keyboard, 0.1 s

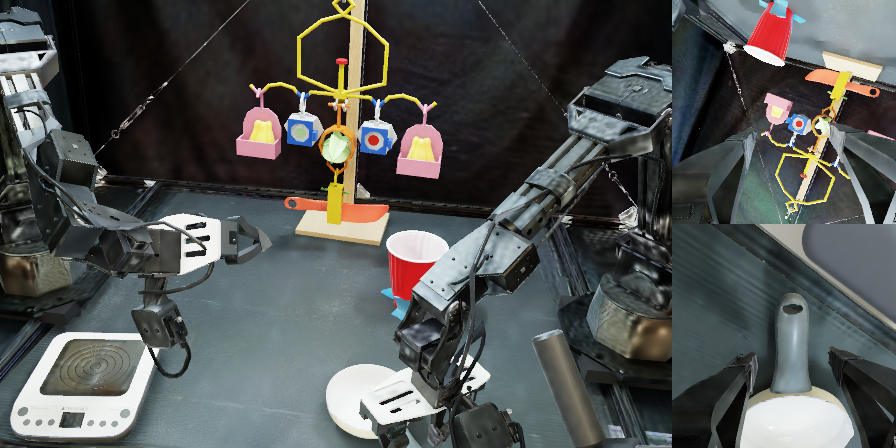R 113 584 531, -1 100 2, -87 0 -49, 54. L -97 393 668, 64 44 63, -76 41 50, 54. Camera 618, 2 47 88, 100 -4 0

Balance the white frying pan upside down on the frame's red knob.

R> a1 f2 x1
